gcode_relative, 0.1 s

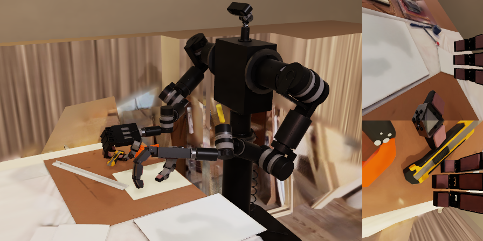R 730 -114 24, 58 43 -69, 69 -72 13, 23, tips -23 91 164, -30 133 161, -41 131 118, -39 150 93. L 724 412 140, 47 -67 -58, -85 -53 -8, 76, tips -26 -97 158, -11 -174 183, -16 -199 159, -17 -215 129. Base. Camera 1204 1666 878, -41 -85 -34, -90 43 0

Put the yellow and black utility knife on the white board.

T1 G91 G1 X-0.5 Y0.4 Z-0.9 A0.0 B0.0 C0.0 S21.8
T2 G91 G1 X0.0 Y0.0 Z0.0 A0.0 B0.0 C0.0 S75.0
